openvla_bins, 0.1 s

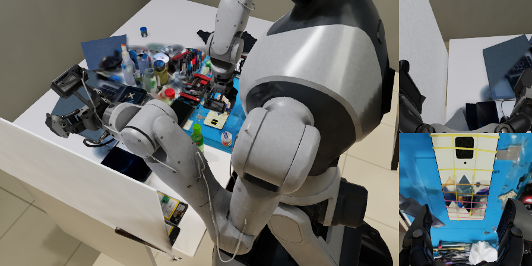R 76 -109 1128, 0 62 78, -92 -31 24, 90. L -308 -65 728, -85 -23 47, 48 -68 55, 121. Camera 868, 0 -62 -78

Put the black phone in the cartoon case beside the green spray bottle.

120 130 125 128 127 129 195 128 128 128 128 128 128 255
